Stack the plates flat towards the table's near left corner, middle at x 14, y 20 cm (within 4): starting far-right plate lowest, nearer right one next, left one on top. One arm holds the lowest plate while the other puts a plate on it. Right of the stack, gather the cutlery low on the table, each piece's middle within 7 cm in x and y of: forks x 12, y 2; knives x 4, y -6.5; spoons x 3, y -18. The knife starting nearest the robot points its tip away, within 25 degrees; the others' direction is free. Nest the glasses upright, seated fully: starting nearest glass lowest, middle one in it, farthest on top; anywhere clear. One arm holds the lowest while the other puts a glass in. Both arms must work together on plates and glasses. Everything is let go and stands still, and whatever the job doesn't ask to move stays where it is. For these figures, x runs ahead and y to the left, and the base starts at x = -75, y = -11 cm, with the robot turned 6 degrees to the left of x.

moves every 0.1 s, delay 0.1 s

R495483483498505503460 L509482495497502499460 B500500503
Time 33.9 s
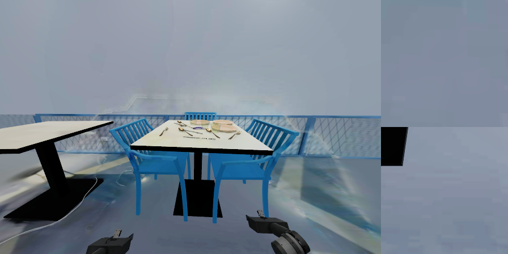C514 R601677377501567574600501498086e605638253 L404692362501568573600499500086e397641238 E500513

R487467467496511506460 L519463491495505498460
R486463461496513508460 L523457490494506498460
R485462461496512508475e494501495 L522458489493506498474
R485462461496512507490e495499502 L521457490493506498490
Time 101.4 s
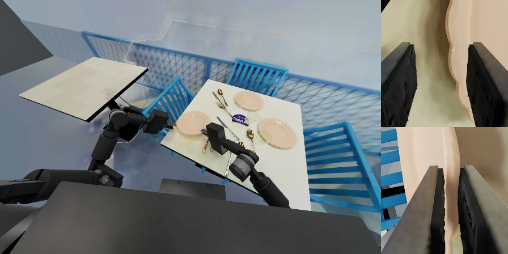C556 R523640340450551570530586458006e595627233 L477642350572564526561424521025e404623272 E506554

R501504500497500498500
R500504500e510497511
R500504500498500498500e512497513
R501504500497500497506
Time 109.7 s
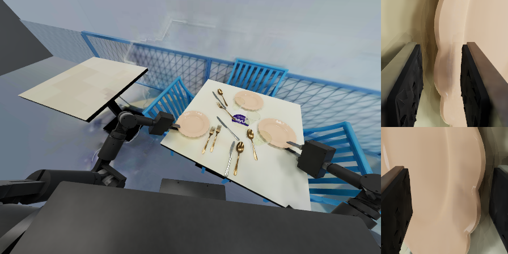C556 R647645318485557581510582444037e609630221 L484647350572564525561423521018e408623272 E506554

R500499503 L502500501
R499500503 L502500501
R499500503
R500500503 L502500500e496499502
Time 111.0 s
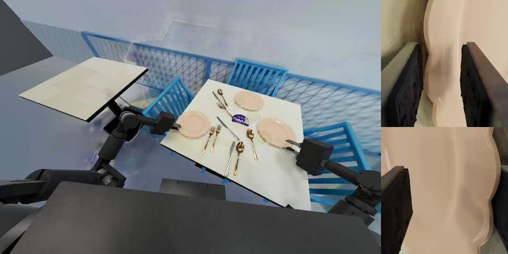C556 R647645321486557581510582444026e609630222 L486648351572564525561423521015e407623273 E506554

R500500500500500500486 L499502500500500500489
R500500500500500499494 L499502500500500500489
R500500500500500500494 L499501500500500500489
R500500500500500500494
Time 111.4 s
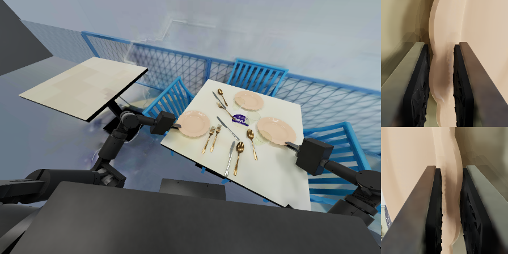C556 R647645321486557581510582444008e609630222 L486647351573564526560423521011e407623273 E506554

hold
hold
R507480514508500501494
R514460527516500503494
R516451529519500503494
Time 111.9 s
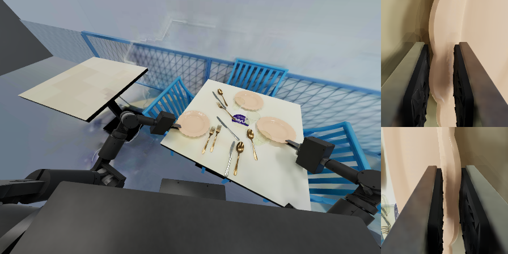C556 R648640325485551585509586450006e610630223 L486647351573564526560423521011e407623273 E506554

R514451527519500503500
R493456518511500502500
R472460509
R463463506
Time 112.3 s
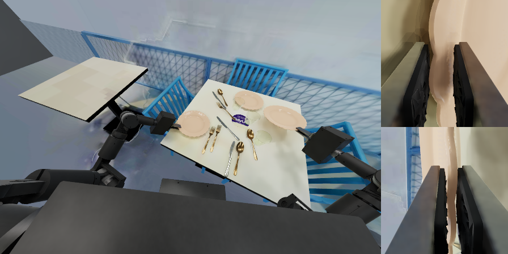C556 R649621333484533593506595468004e612629230 L486647351573564526560423521011e407623273 E506554

R464464506
R464464506
R464463506
R479478503
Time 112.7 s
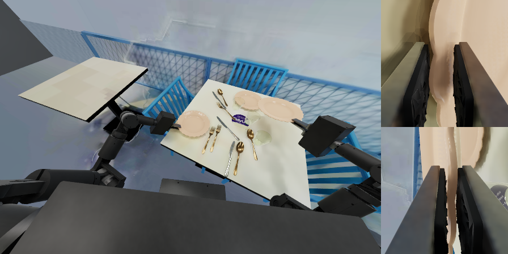C556 R634606336483532593505595468004e609628234 L486647351573564526560423521011e407623273 E506554

R494494500e516495483
Re501499499
Re497500504
Re497500504
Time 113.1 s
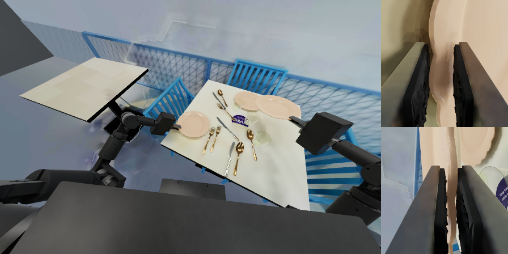C555 R626602336484533593506594468004e611626227 L482647351573564525561423520011e402621273 E506554

Re497500504
R499499501e508498494
R495497504e509497496
R489495509499499501497e507497504
R482492514500499502497e507496509
R477490517500498502497e507496511
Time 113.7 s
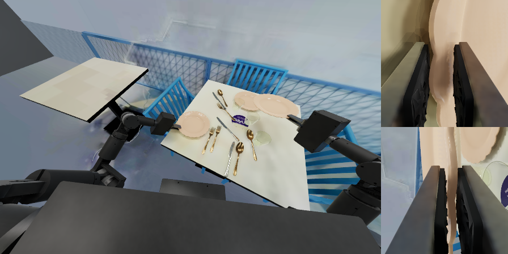C555 R623601338483533593504595468004e613626228 L482647351573564525560423520011e402621273 E506554

R472489520500498502497e508494514
R467486522500498502497e509493516
R461485523501497502497e510492518
R456485523501497501497e510491519
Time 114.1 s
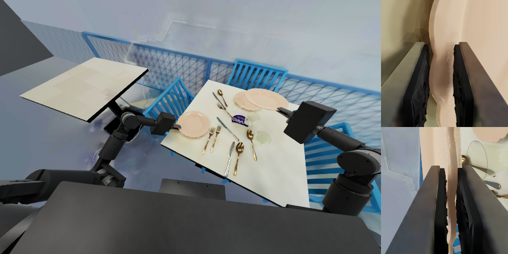C555 R610596347479532592502595468004e616623234 L482647351573564525560423520011e402621273 E506554

R452486521501497501497e510489521
R448487519501496500497e510488521
R445490516501496500497e510487522
R442492513502496500497e509486522
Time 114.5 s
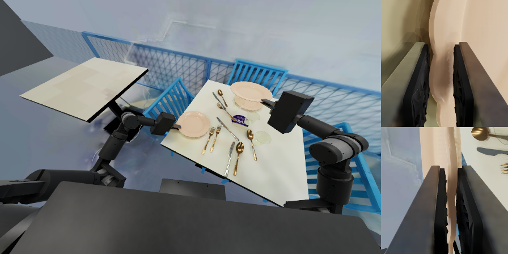C555 R589591356474531592501595468004e620619243 L482647351573564525560423520011e402621273 E506554

R440496510502496499497e508485522
R439500506502495499497e507484522
R439505502502494499497e507484521
R440511498502494498497e507483520
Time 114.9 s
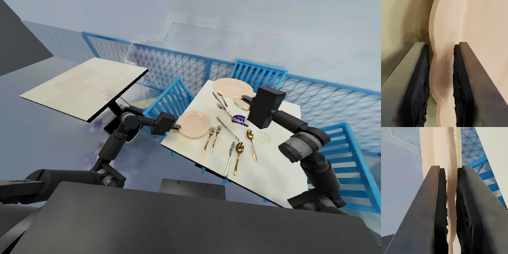C555 R564589360468528591503596471004e622613253 L482647351573564525560423520011e402621273 E506554

R443517493502493498497e506483519
R446522490501493498497e505484517
R451528487500493498497e504484516
R455532484500492497497e504485514
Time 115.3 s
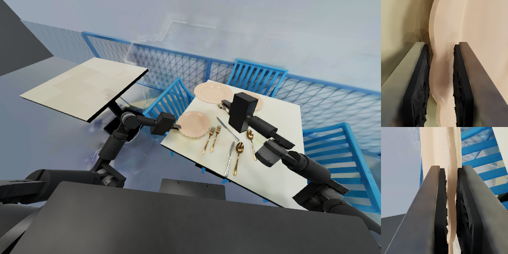C555 R541597357461527588507596473004e624606261 L482647351573564525560423520011e402621273 E506554

R461537482500492497497e504486513
R468539482499493497497e503487511
R474540481498493497497e503488510
R480540481497493497497e503489509
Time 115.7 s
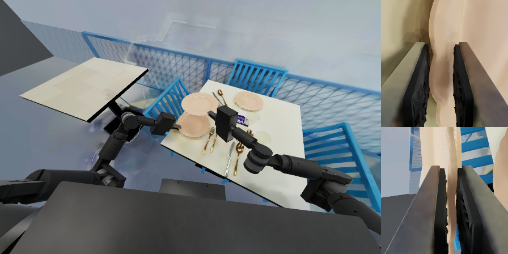C555 R525611350453529583513596473004e625601266 L482647351573564525560423520011e402621273 E506554

R486539481497494497497e503490507
R490536483497495497497e502491506
R493532485497496497497e502493505
R496527487497497498497e502494503
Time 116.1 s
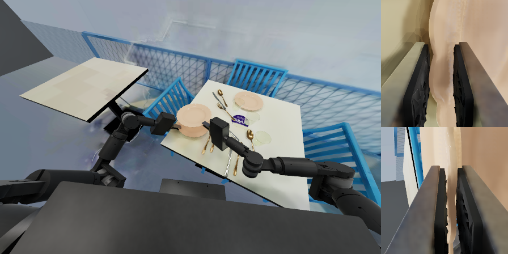C555 R519626343448534578519594471004e626597270 L482647351573564525560423520011e402621273 E506554

R499521490497497499497e502496502
R500514494498498499497e502497500
R500507497e501499500
R500504497
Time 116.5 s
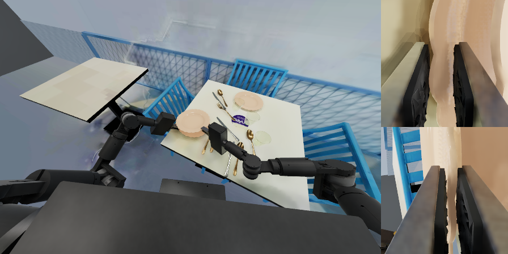C555 R518632340446537576521593469004e626595271 L482647351573564525560423520011e402621273 E506554

R501504497
R501504498
R501504498
R500504497
R500502499
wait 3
R500503500497500498506
R500505499495500497500
R501505500495500496500
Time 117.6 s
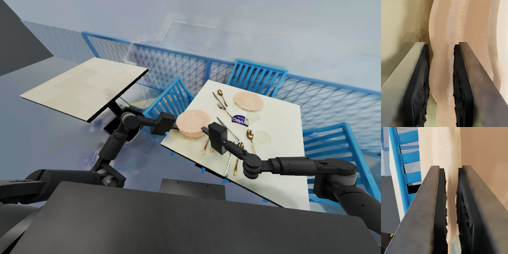C555 R519633340447539575522592468004e626595271 L482647351573564525560423520011e402621273 E506554

R500505500495500496500
R500505500496500496500e496502500
R500504500497499497506e497506497
R499503499497500498500
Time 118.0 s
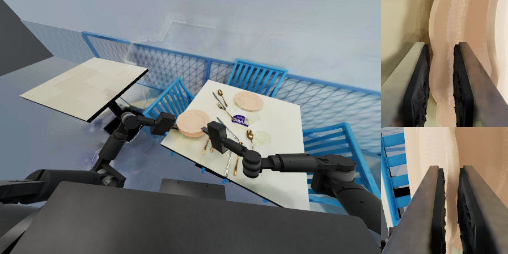C555 R519635341449547572527588461005e625592274 L482647352573564525560423520011e402621273 E506554

R499503499497500498500
R499503499497499498500
R500503500497499497500e497504498
R500503500498500497500e496507496
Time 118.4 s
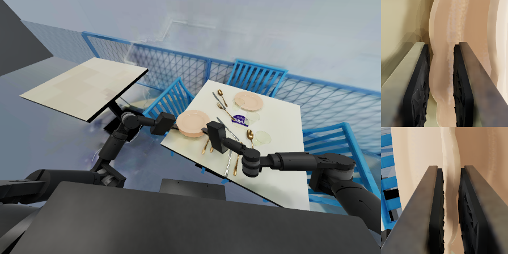C555 R519636341451552570529586457006e624592275 L482647352573564525560423520011e402621273 E506554

R499504498497500498500
R500503499497499497506
R500503500497499497500
R500503500498500498500e496506497
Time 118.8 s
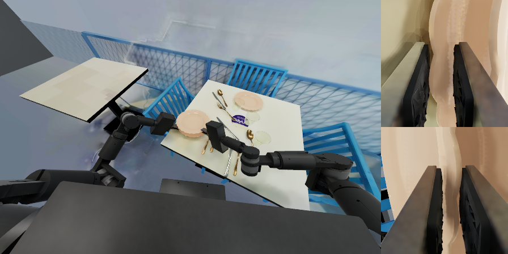C555 R519638341452556567531583453007e623592275 L482647352573564525560423520011e402621273 E506554

R500503499498500498500e495510495
R499504498497500498500
R499503499497499497500
R500501500499499498506
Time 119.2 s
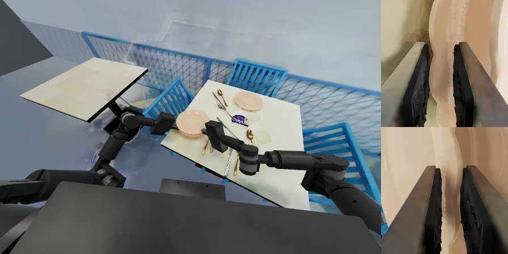C555 R519639340454560565533580450008e621593275 L482647352573564525560423520011e402621273 E506554

Re499505496
Re499506495
hold
hold
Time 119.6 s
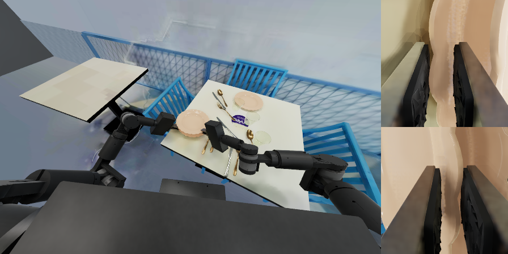C555 R519639341454561565534579450008e620594275 L482647352573564525560423520011e402621273 E506554

hold
hold
hold
hold
